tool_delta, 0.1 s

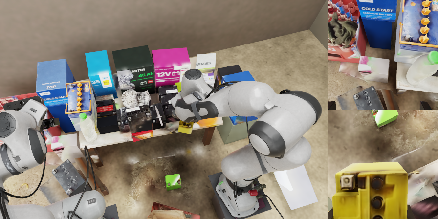R 112 1173 671, 0 100 -2, -96 0 27, 68. L -485 928 500, -14 87 46, 96 0 29, 88. Camera 1669, 0 85 53, 100 0 0

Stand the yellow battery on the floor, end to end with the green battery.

R540494501500498512459
